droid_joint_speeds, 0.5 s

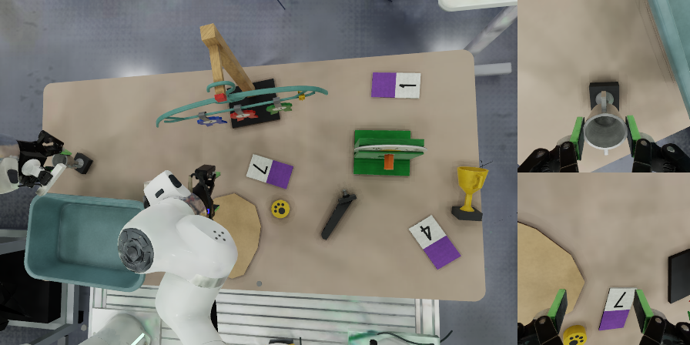R joints 47 15 1 -110 -19 132 -22, 468 46 82, 27 -2 -96, 96 -11 27, 79. L joints -41 3 49 -124 -4 127 132, 540 480 88, 0 0 -100, -87 49 0, 49. Camera 467 -210 860, 5 19 -98, 1 -98 -19

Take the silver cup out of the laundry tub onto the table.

[0.04, 0.15, 0.02, 0.22, 0.31, -0.20, 0.50, 0.10, 0.00, 0.00, 0.00, 0.00, 0.00, 0.00, 0.00, 0.89]
